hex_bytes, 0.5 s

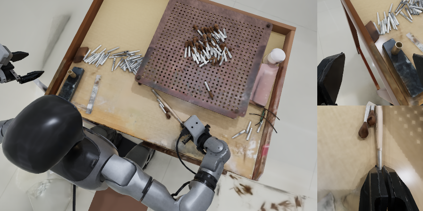R 101 739 99, -51 66 55, 74 1 67, 4. L -396 610 278, 60 57 56, 69 -1 -72, 80. Camera 749, 1 97 22, 100 -1 0

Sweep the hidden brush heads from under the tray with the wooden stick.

80D7938018047FA801FFF800800800800800800000
